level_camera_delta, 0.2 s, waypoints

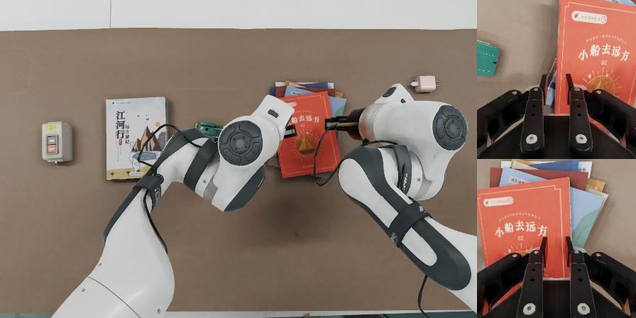R 249 786 185, -25 93 26, 97 23 10, 26. L 92 786 147, 26 94 21, 94 -30 19, 26. Camera 861, 0 99 11, 100 0 0

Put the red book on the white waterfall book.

R509504495498500498501 L508505508501496508501
